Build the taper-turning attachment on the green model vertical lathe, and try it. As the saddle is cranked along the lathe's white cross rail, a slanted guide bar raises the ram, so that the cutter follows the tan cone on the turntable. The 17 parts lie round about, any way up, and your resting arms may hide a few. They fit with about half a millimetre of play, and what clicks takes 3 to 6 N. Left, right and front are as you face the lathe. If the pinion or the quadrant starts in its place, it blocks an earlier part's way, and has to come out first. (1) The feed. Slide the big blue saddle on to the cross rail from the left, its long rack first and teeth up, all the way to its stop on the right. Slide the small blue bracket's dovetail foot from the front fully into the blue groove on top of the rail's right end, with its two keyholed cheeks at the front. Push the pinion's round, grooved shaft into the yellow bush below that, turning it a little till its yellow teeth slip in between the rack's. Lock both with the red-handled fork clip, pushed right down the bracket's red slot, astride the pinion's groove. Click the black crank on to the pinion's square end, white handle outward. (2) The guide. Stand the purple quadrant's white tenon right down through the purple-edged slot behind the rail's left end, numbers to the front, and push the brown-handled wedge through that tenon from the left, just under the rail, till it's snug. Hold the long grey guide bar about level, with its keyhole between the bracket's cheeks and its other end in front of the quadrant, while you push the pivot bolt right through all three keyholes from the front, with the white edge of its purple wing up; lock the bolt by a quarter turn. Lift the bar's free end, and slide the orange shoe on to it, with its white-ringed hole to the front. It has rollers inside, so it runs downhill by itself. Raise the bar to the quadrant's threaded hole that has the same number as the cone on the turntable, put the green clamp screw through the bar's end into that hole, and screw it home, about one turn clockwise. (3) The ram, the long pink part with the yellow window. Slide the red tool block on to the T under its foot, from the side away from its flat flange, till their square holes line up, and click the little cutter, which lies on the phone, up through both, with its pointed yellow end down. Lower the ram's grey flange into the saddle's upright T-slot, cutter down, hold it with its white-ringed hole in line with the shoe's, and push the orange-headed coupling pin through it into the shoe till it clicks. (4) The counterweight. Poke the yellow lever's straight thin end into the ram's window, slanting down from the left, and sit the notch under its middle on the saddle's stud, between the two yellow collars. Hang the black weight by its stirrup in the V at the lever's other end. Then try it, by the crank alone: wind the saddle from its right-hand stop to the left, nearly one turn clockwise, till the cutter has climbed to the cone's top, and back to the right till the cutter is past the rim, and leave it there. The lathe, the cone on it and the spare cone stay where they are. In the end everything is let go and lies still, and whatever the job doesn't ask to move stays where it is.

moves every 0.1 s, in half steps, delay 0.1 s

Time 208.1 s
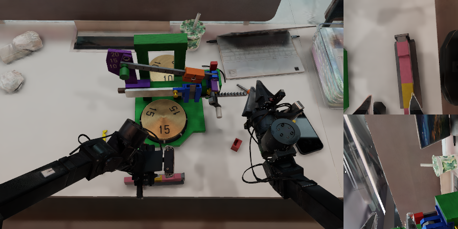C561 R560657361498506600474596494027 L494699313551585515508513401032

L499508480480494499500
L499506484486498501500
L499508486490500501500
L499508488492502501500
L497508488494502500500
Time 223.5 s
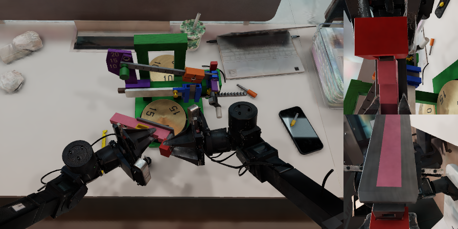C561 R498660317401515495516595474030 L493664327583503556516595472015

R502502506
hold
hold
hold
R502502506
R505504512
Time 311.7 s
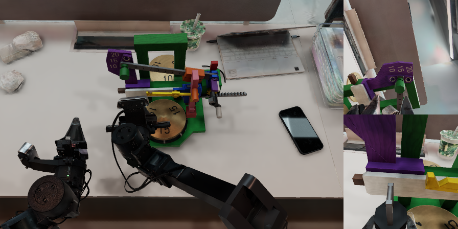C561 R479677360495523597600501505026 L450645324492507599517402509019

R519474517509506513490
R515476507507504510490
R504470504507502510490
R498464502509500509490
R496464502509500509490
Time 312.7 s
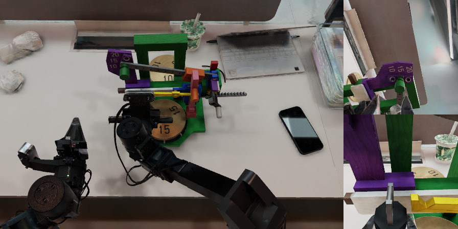C561 R482675362496520598600507502026 L450645324492507599517402509019

R498496500
R500496500
hold
hold
hold
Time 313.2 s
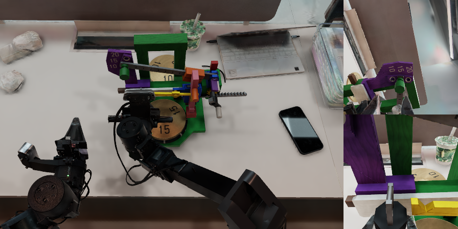C561 R481674362496519598600507502026 L450645324492507599517402509019

hold
R502502500
R504504498498498502490
R506506498
R506504500
R508504499
R510504501
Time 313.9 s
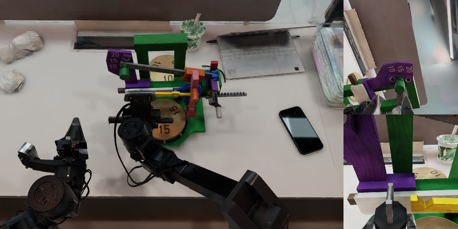C561 R482674361495520598600509504026 L450645324492507599517402509019

R510502501
R508504501
R508504501
R510504501
R510504501
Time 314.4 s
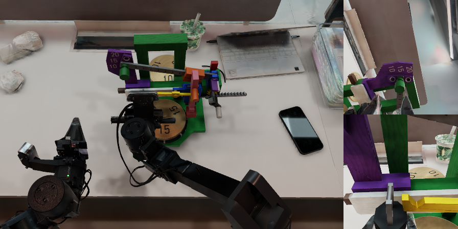C561 R483674361495520598600509504026 L450645324492507599517402509019

R510502501
R510504501
R510504501
R514504501
R516504501
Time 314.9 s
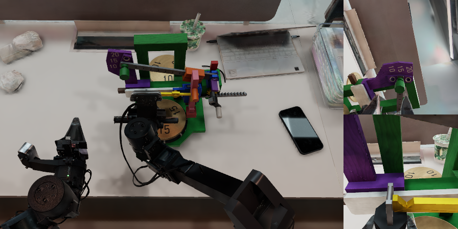C561 R485674362495520598599510504026 L450645324492507599517402509019

R514504501
R508504501
R502504500
hold
hold
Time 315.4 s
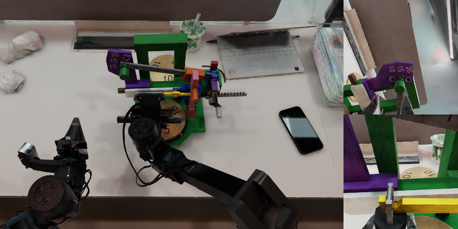C561 R487674362495519598599510503026 L450645324492507599517402509019

hold
hold
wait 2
R502506504500500496490
R506512506499500490490
R506518504501502486490
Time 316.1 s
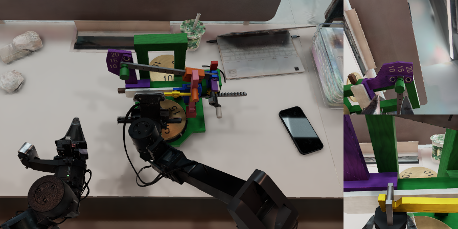C561 R487675362495519598600507504026 L450645324492507599517402509019

R504522502501502484490
R502520502499502490490
R502514500
R502508500
R502508500
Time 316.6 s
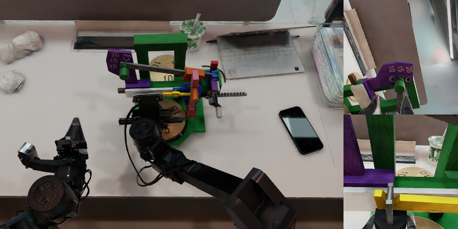C561 R488676362496519598600501504026 L450645324492507599517402509019

R502508500
R500508500
R500508500
R500504500
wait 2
R500500500500500500514
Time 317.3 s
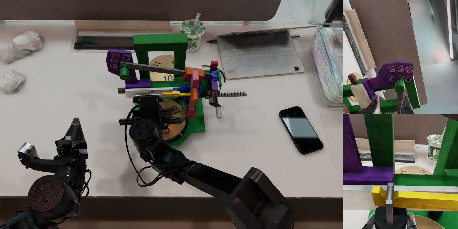C561 R488677362497519598600501503026 L450645324492507599517402509019

R500500500500500500512
R500500500500500500508
hold
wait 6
R500494476
R501484452502500504500
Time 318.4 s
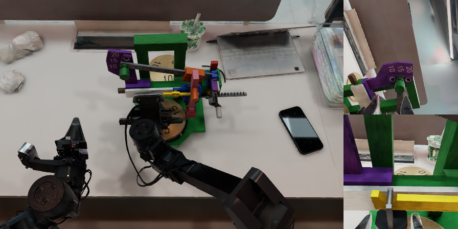C561 R489678362497520598600500503036 L450645324492507599517402509019

R526478436502498504500
R549476430502496506500
R586488440502496504500
R607502449500494504500
R616512470500496502500
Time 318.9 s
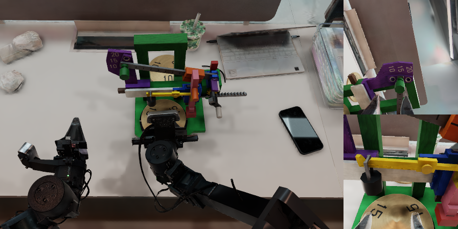C561 R504676345494520598600501506036 L450645324492507599517402509019

R615512486500498500500
R606512497502500500500
R596510503502500500500
R580510503502500500500
R568508499502500498500
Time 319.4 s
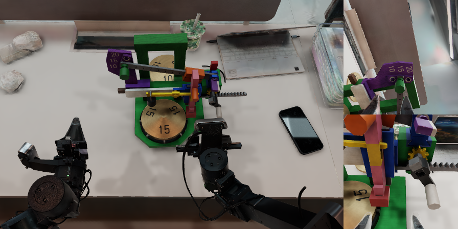C561 R528679344496522598600500504036 L450645324492507599517402509019

R552506496502502498500
R544506497
R524502496
R508498497
R498496498
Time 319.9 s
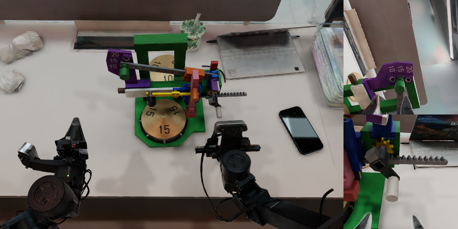C561 R539681344498521598600499502036 L450645324492507599517402509019

hold
hold
R495504516
R492508533502498502500
R495514542
R497516544
